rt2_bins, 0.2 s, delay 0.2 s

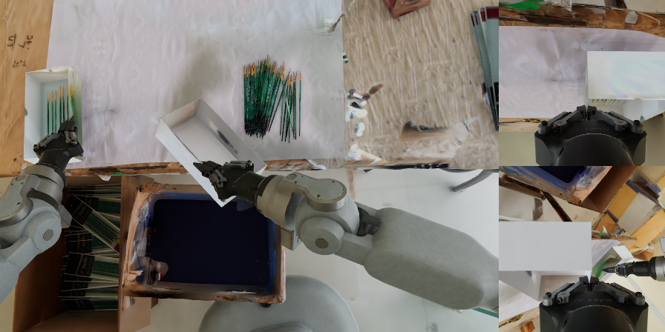R 476 39 127, 55 68 -48, -43 73 53, 2. L 657 297 69, 82 -9 -57, 12 99 1, 2. Camera 300 -71 858, 20 2 -98, -23 -97 -6

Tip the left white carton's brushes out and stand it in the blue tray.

0 91 134 115 101 104 167 255 128 128 128 128 128 128 254
